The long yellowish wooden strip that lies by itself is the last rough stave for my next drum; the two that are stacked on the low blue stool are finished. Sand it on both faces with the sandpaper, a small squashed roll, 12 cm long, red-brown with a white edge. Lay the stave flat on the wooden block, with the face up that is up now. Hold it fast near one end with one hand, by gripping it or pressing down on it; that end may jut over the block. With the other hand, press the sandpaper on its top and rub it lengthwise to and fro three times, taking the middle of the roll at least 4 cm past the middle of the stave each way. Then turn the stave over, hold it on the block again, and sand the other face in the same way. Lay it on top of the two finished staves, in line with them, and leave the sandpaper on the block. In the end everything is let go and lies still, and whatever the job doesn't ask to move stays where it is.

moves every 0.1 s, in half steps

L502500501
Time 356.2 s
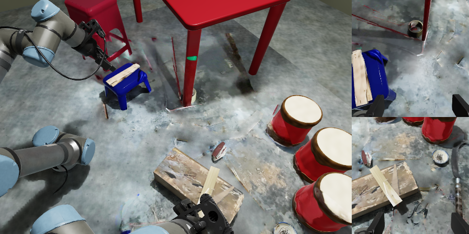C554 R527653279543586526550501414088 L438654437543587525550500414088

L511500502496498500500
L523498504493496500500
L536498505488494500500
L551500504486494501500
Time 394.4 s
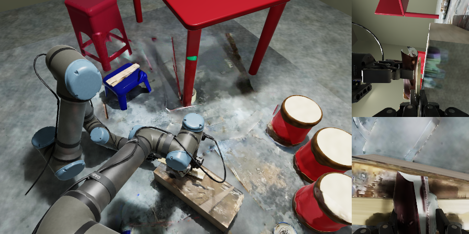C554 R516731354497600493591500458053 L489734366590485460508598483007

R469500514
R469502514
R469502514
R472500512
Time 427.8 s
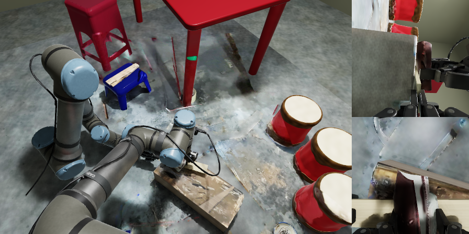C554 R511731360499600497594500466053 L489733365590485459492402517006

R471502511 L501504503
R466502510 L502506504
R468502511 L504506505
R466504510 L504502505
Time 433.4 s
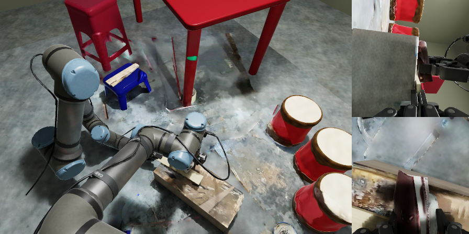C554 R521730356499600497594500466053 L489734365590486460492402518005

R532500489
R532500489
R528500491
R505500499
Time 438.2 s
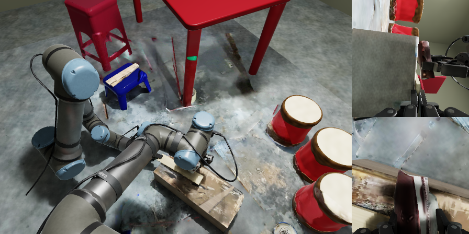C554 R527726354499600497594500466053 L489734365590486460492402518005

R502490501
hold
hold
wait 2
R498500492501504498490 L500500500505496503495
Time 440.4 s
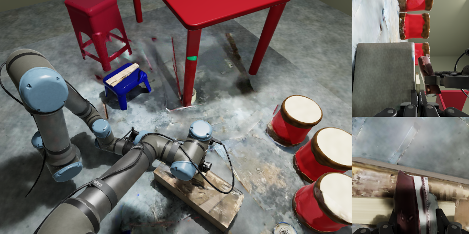C554 R525729349500600500590500457053 L490734366597500475500400500005

R498508499
R498508499
R498508499
R498510499
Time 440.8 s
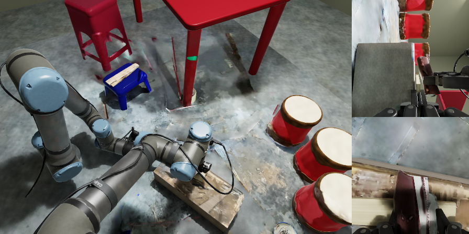C554 R525730349500600500590500457053 L490734366597500475500400500005

R498512499
R498512499
R498510499
R498510499
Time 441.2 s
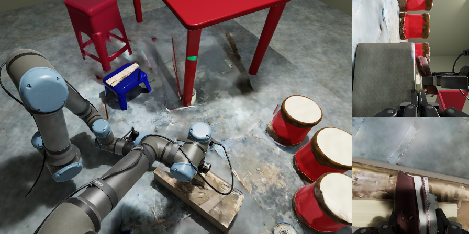C554 R525731349500600500590500457053 L490734366597500475500400500005

R498510499
R498508499
R498506499
R498506499
R498506499
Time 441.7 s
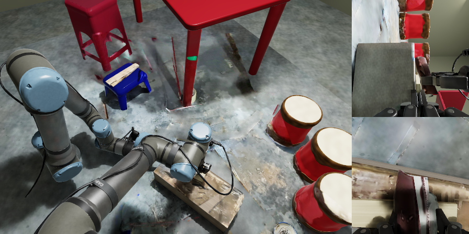C554 R525731349500600500590500456053 L490734366597500475500400500005

R498506499
hold
hold
hold
hold
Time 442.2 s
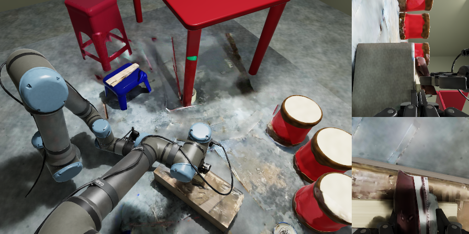C554 R525732349500600500590500456052 L490734366597500475500400500005

R500500500500500500514 L500500500500502500517
R500500500500500500511 L500500500500502500517
R499500497500502500511 L498500499500510500517
R500500496500504500507 L498502499500516500507
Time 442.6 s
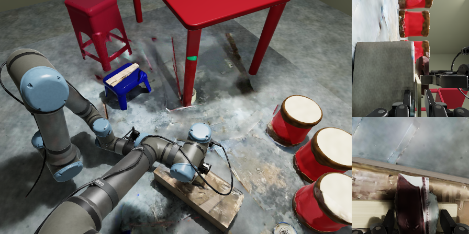C554 R525732349500600500590500456064 L490734366596500473500400500022

R499498495500506500500 L498502499500520500500
R499496497 L498502499500512500500
R499496497500504500500 L498500499500512500500
R500498496500504500500 L498500499500516500500
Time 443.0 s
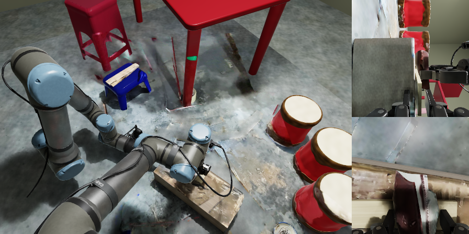C554 R525732348500600499588499453064 L489734365592500462500400500023

R499496495500506500500 L500500500500520500500
R500496496 L500502500500514500500
R501496498
hold
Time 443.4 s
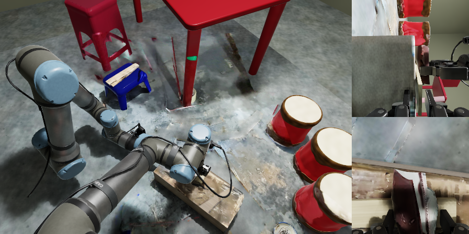C554 R524732347500600499587499451064 L489734365589500455500400500023

hold
hold
R500496500 L500500500500500500478
R500494500 L501500498500500500478
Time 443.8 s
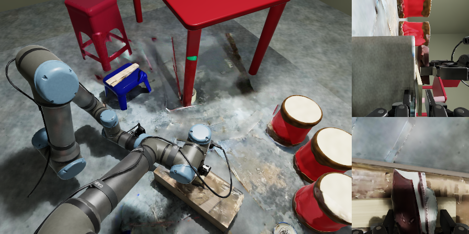C554 R525732347500600499587499451064 L489734365589500455500400500015

R500494500 L501500498500498500478
R500494500 L501500498500498500494
R499496502 L500500500500500500495
L500500500500500500495
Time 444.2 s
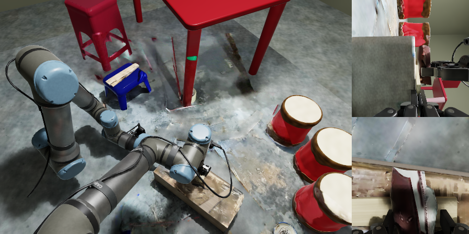C554 R524731347500600499587499451064 L490734365589500455500400500005

L498500499500500500495
L500500500
hold
R502498501500500500460
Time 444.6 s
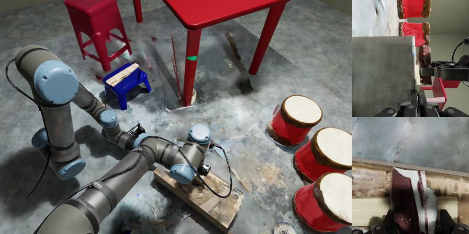C554 R524731347500600499587499451063 L489734365589500455500400500005

R502498501500500500460
R500500500500500500460
R500502500500500500460
R500502500500500500460
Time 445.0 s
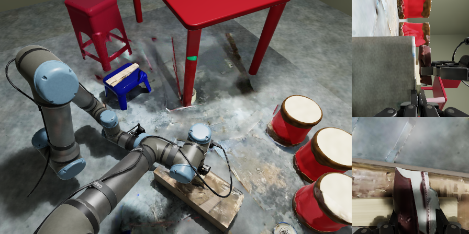C554 R524731347500600499587500451051 L490734365589500455500400500005

R501500498500500500460
hold
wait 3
R500490500 L500498500
R501478503497496501490
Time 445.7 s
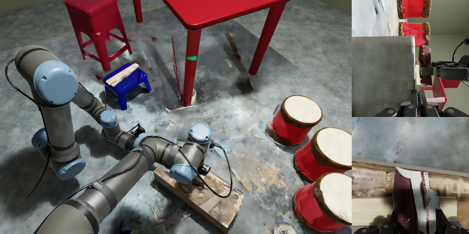C554 R525730347500600499587499451051 L490734365589500455500400500005

R501468505 L500496500
R501472505496496502490
R501472505496496502490 L500494500
R503470506496496502490 L500492500
